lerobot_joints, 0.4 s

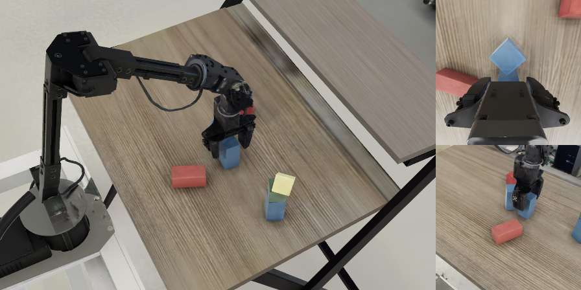R joints 1 16 18 0 57 -89, 322 7 49, 0 -1 -100, 100 -2 0, 49. Camera -14 -598 870, 30 57 -76, 89 -45 1
{"j1.pos": 0.8, "j2.pos": 15.9, "j3.pos": 17.5, "j4.pos": 0.5, "j5.pos": 57.0, "j6.pos": -88.9, "grip.pos": 97}

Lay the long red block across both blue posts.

{"j1.pos": 1.0, "j2.pos": 13.5, "j3.pos": 15.2, "j4.pos": 0.0, "j5.pos": 61.4, "j6.pos": -89.1, "grip.pos": 100}
